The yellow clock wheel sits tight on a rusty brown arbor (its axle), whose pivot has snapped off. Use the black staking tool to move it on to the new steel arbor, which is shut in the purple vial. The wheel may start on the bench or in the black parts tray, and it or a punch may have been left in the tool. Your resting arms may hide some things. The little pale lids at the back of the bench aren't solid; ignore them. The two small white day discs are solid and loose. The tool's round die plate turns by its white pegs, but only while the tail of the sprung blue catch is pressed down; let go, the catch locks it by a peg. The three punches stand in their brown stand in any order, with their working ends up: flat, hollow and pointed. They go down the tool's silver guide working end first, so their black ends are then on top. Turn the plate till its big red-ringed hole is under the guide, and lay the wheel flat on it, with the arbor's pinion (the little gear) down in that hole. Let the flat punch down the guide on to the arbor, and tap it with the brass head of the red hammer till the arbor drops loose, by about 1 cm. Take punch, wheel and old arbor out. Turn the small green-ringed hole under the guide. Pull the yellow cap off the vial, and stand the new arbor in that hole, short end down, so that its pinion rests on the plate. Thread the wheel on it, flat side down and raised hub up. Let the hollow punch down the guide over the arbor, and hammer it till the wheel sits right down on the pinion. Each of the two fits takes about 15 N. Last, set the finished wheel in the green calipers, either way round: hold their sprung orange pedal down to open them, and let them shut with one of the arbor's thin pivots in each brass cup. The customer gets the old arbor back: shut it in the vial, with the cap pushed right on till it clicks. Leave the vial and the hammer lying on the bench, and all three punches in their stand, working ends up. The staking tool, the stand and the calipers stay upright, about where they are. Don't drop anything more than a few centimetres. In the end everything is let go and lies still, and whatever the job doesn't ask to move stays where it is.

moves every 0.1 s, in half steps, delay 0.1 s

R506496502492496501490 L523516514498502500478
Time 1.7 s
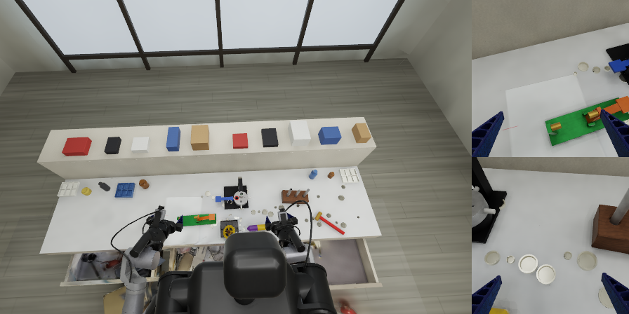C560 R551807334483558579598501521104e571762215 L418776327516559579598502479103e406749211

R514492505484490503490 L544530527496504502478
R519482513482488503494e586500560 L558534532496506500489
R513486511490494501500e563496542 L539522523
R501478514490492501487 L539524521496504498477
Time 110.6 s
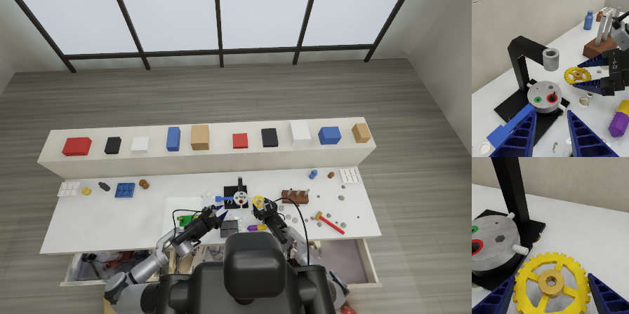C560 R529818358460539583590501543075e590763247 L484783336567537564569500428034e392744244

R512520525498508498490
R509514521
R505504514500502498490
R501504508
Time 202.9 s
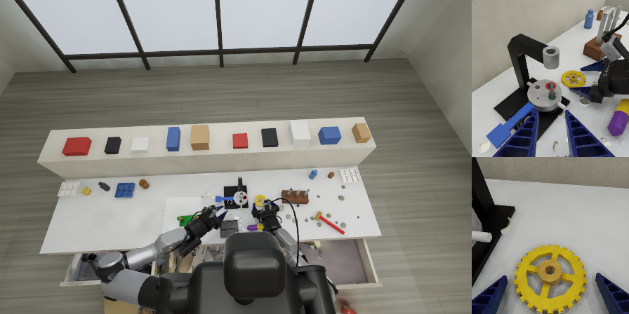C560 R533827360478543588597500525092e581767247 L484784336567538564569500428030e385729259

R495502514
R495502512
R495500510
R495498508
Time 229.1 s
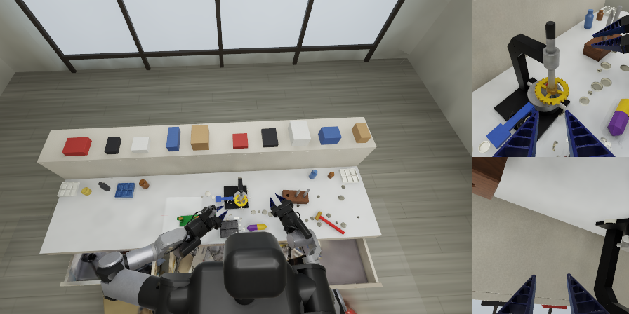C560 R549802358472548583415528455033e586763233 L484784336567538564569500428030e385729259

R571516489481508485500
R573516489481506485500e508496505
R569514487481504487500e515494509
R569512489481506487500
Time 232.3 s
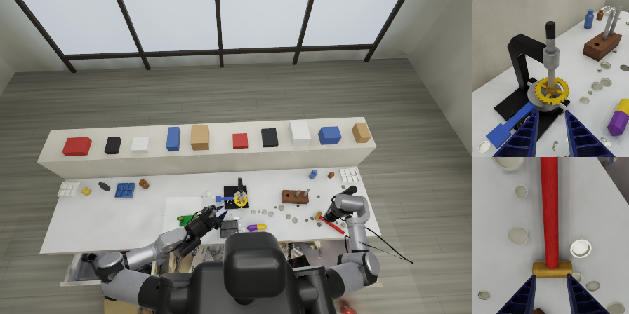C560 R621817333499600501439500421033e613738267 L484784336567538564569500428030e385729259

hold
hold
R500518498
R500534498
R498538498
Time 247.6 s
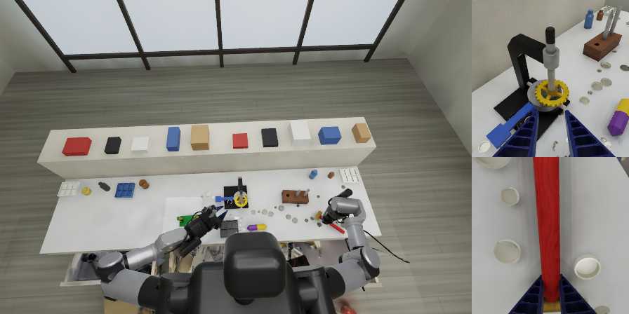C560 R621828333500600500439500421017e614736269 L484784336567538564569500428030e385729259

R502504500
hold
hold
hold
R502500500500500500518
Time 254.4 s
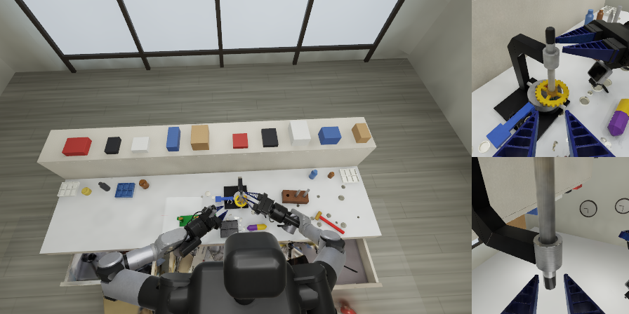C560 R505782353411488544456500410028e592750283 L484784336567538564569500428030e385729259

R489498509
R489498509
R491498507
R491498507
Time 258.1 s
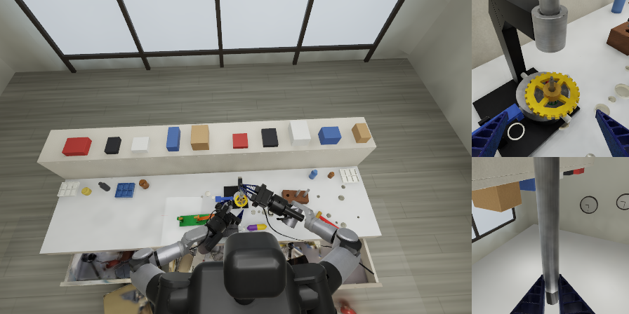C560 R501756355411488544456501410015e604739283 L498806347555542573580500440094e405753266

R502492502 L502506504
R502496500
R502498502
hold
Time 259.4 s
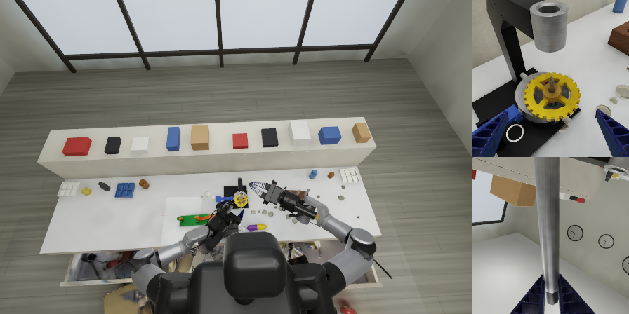C560 R514756357411502546458540418015e613727280 L498807347554542573580500440094e406753266

R536524504528504476490
R538524505528504476490
R538526505528504476490
R536526506528504476490
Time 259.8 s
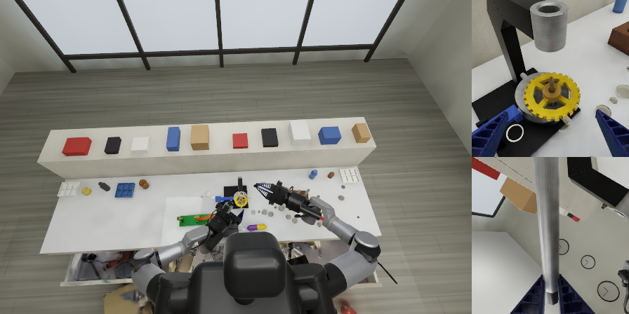C560 R521760358413507549466563430015e615726277 L498807347554542573580500440094e406753266

R536528504528504476490
R536530504528504476490
R536530504528504476490
R536528506528506476490
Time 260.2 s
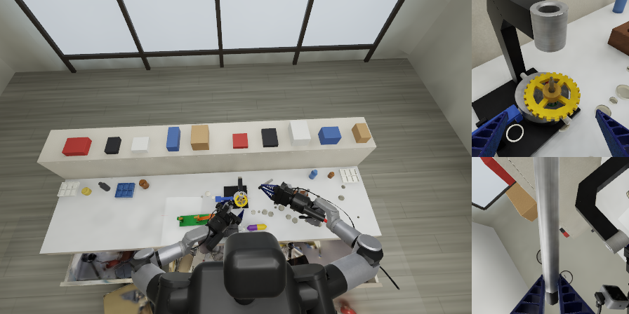C560 R528766359416511553477582447015e616726274 L498807347554542573580500440094e406753266

R534530506528506476490
R532530502528504476490
R532530502528504476490
R532530504526504476490
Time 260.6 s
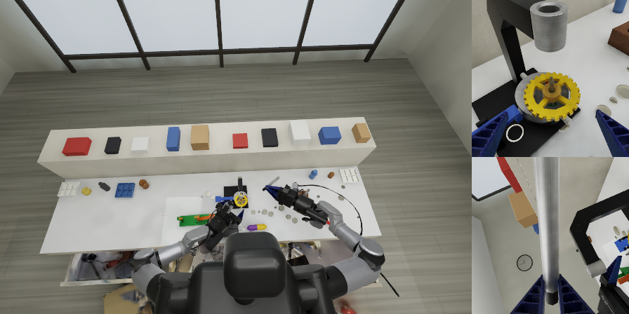C560 R535771360420514559492594467015e617728271 L498807347554542573580500440094e406753266

R530530504526504476490
R530530504526504474490
R530530504526506474490
R530528504526506474490
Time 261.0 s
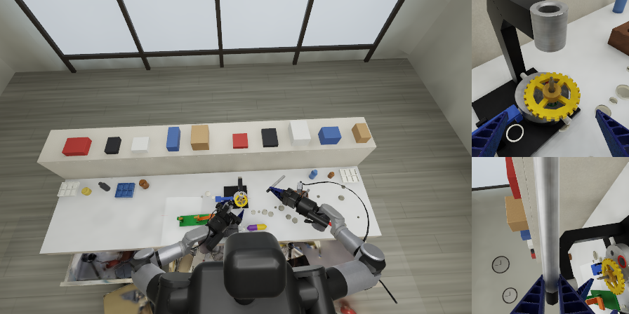C560 R541777361425517564511599487015e617730267 L498807347554542573580500440094e406753266

R528528502526504476490
R528528502526504476490
R530530504524506474490
R530528504524506474490
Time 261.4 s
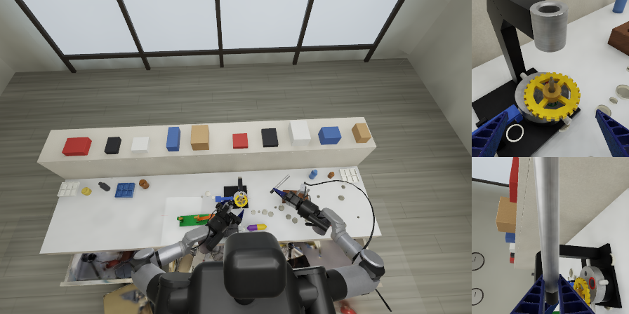C560 R547783362430517570530595506015e617734262 L498807347554542573580500440094e406753266

R528526502524506474490
R530530502522506471490
R528528502522506471490e493518479
R526526504524506472490
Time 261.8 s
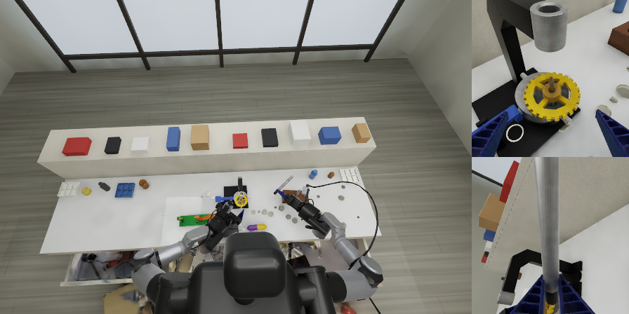C560 R552788363437518575550584521015e615739257 L498807347554542573580500440094e406753266

R526526504522506473490
R528526504522506471490
R530526504520508471490
R528526502520508471490
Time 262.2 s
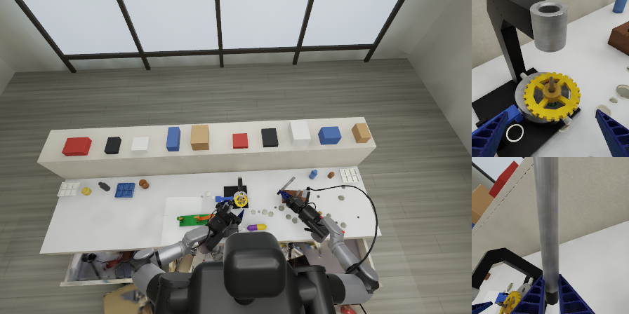C560 R558793364444517581567566533015e612744252 L498807347554542573580500440094e406753266

R528524502520508469490
R528524502518510471490
R528524504518510471490
R528524502518510469490
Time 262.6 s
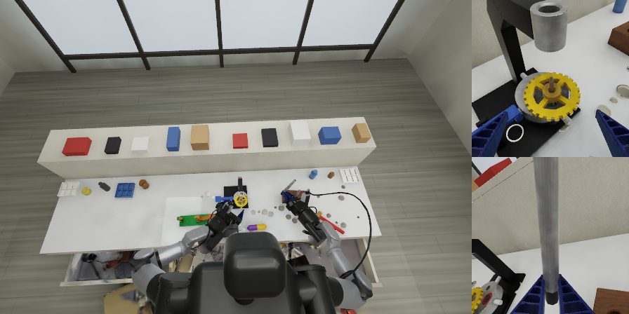C560 R563798365452516586582544537015e607750247 L498807347554542573580500440094e406753266

R528522502518510469490
R526520502516510469490
R526518504514510471490
R522516504512510475490
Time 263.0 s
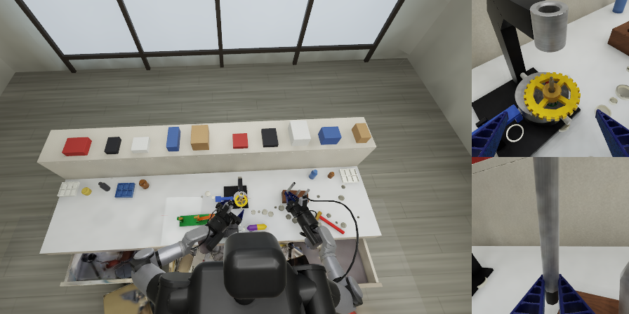C560 R568802366462514591592518536015e599757243 L498807347554542573580500440094e406753266

R516512501509508481490
R510512499505504488490
R508514499502504494490
R504512498502502496490
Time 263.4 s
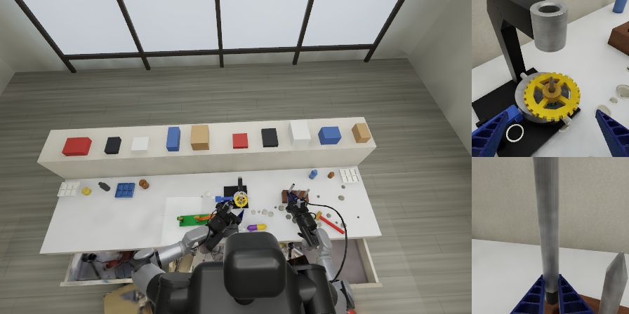C560 R571804367468513594595505532015e594760241 L498807347554542573580500440094e406753266

R502510500502502496490
R504510500502502494490
R502508500502500494490
R502506502
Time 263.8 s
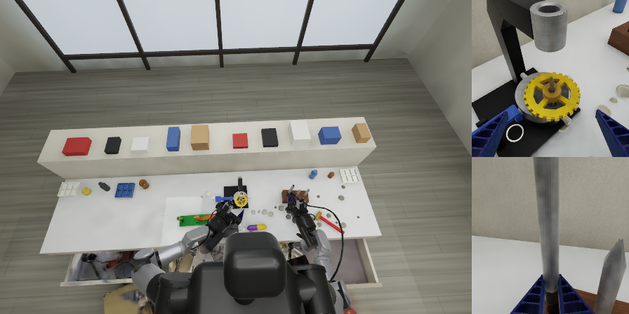C560 R572807366470512594595501530015e591762241 L498807347554542573580500440094e406753266

hold
hold
hold
hold
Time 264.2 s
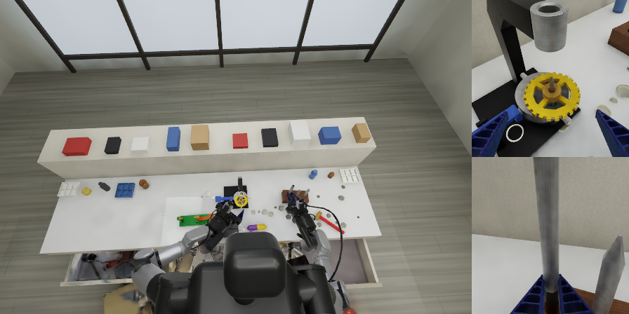C560 R572807367470512595595500530015e590762241 L498807347554542573580500440094e407754266

R500510500 L511510515
R500518500 L522518530498498500500
R500514500 L518510525
R500512500 L515510521
R500514500 L515514521
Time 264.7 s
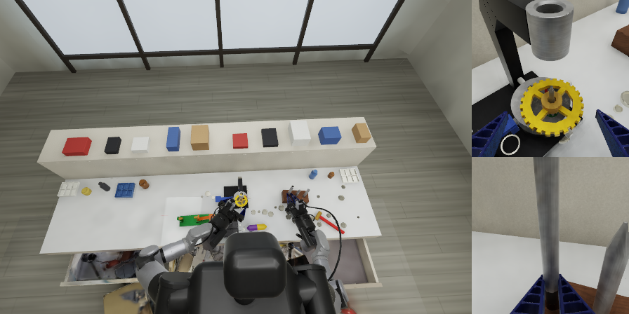C560 R572810367470512594595500531015e589763242 L502809352554542573581499441094e411755269

R502516500 L515512519
R502510500 L511508515
R500512500 L507506511
R500512500 L508504507
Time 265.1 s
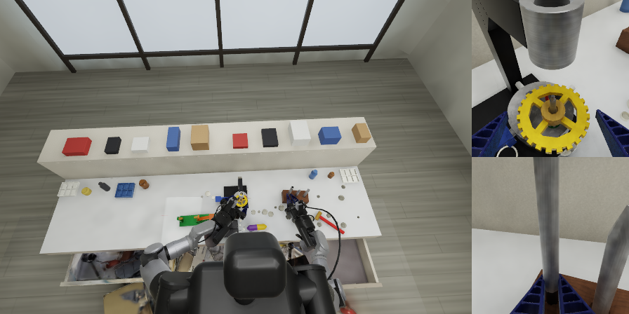C560 R572812367470512594595500531015e588764243 L504811355554542573581500441094e415756271

R500512500 L506504506
R500510500 L506500506
R500510500 L504500504
R500510500 L506502504
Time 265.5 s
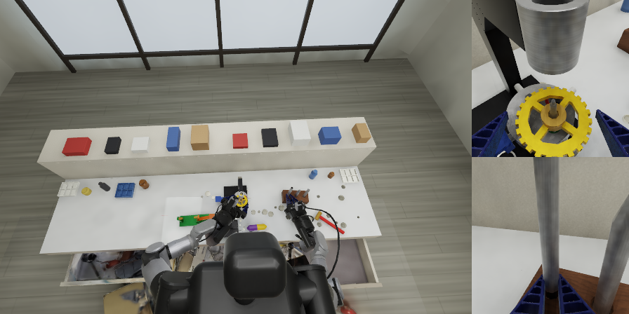C560 R572815367470512594595500531015e586765244 L505812357553542573581500441094e416757272

R500510500 L506502504
R500508500 L504500504
hold
hold
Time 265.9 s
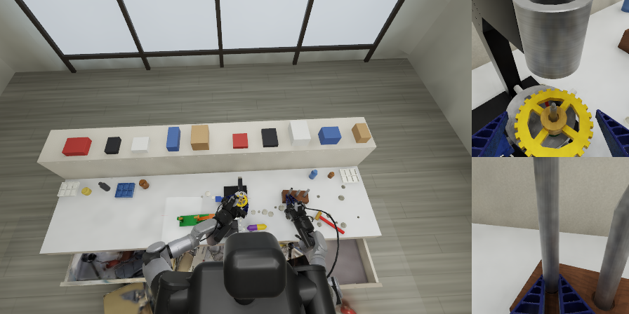C560 R572816367470512594595500531015e585765245 L505813357553542573581500441094e417757272

hold
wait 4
R500500500500500500514 L500500500500500500460
R500500500500500500510 L500500500500500500460
R500500500500500500506 L500500500500500500460
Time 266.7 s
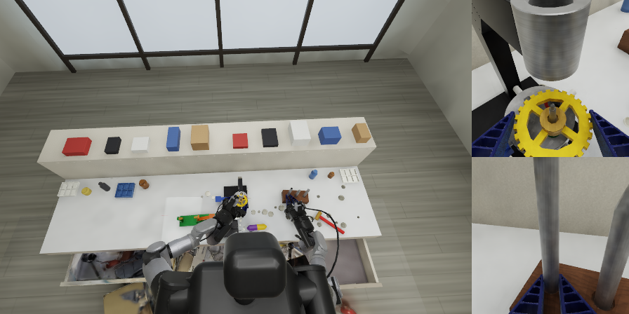C560 R572816367470512594595500531020e585765245 L506812357554542573581500441078e417757273

L500500500500500500460
L500500500500500500460
L500500500500500500460
hold
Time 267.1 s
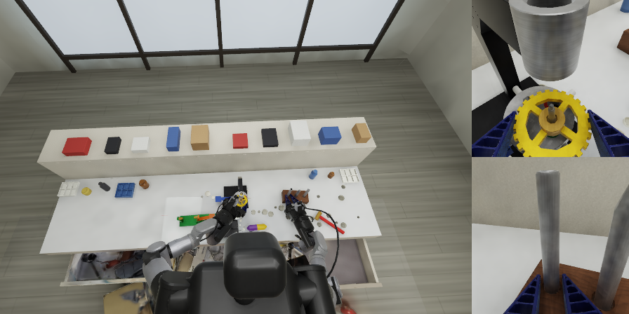C560 R572816367470512594595500531024e585765245 L506812357554542573581500441076e416756273

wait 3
L498482500
L498464500
L500452500
L502452498
L486468475
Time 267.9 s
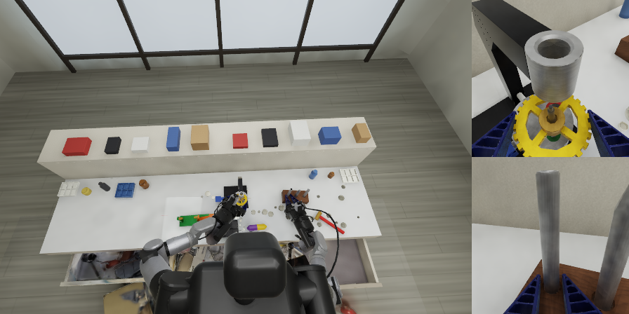C560 R572816367470512594595500531024e585765245 L505806357553543573581499441076e413753274

L465484453
L459496449
L470494472492484495490
L477492488485472489490e508526465
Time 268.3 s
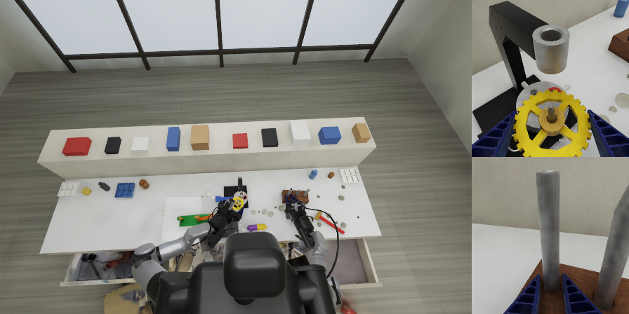C560 R572816367470512594595500531024e585765245 L499803350552543574582499443076e407752269

L482490495483470485490e516530467
L478492500485468487490
L478492502485468487490
L480492501483468485490
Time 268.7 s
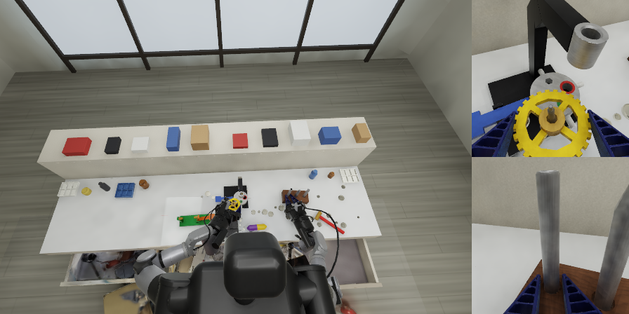C560 R572816367470512594595500531024e586765245 L494803349538549578592485464076e410757264

R508490472 L478492502485472487490
R516480447 L480492503487478489490
R522482441 L482492503489480491490
R484480467498502496494 L482492501491480491490
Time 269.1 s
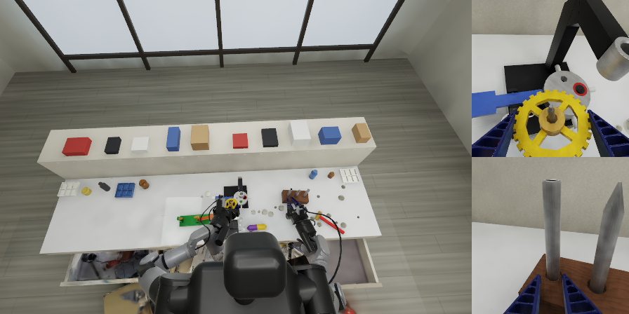C560 R573814360469512594595500531024e587764239 L490802349527555579595474485076e413759262

R449482488499502492494 L480494499489480489490
R426478495498500494500 L478494500489480489490
R430488493494496494495 L478492502489480489490
R426492491493492491495 L478494500489482489490
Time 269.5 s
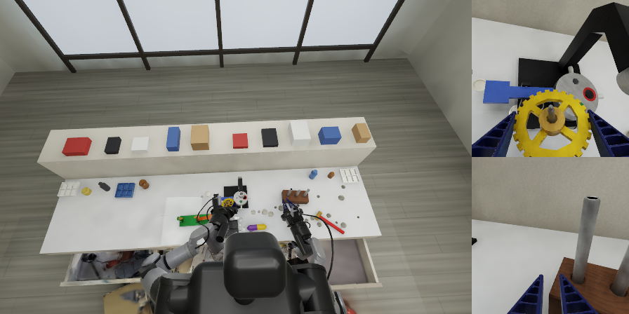C560 R564810357471516594595495530018e586763232 L485801349520560577594467501076e415761262

R426494491493492491500 L476492500491482489490
R452496493496494496500 L484494499494488494490e509508491
R452498493494492496500 L484494499492488493490e511508493
R440500492491492491500 L478496498489482489490
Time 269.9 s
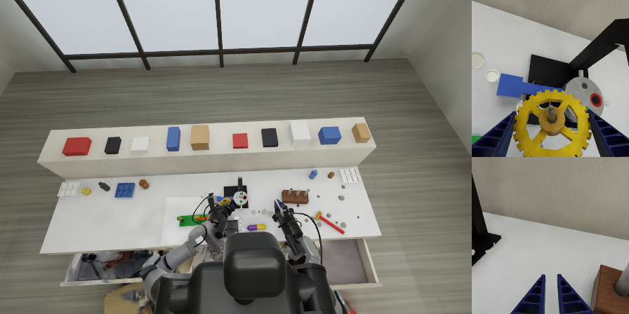C560 R552810356468522592593492535014e588762232 L481801348515565575591462514076e416762261

R422494491491488491500 L474492502489480489490
R450494493494492496500 L484494501494488494490
R450496493494492496495 L484492501494488494490
R439502488490490493495 L476494498491484489490
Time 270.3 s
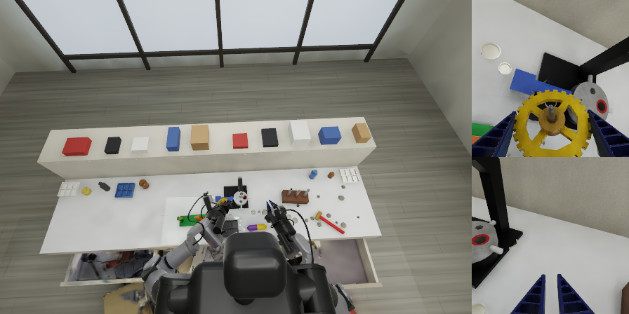C560 R540810354464529589591489540013e592761236 L477800348511569571587458527076e418762261

R425496487490486493500 L472494500489482487490
R453496491494490496500 L480496499492488493490
R453496491494490496500 L482494499494488494490
R439502488490488493500e501500540 L476494498491484489490
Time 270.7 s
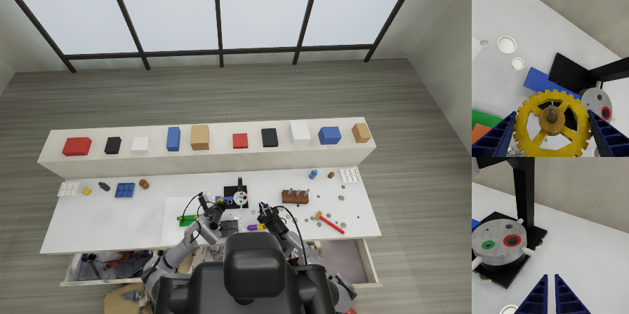C560 R529810352459536584587488548009e595759244 L473800348509574567580455539076e418763261

R423496487490484493500e495502548 L470494498489482487490
R453496491494490496500 L480494499495488492490
R455496489494490496500 L480496499495488492490
R443504484488488493500 L474496494489484489490
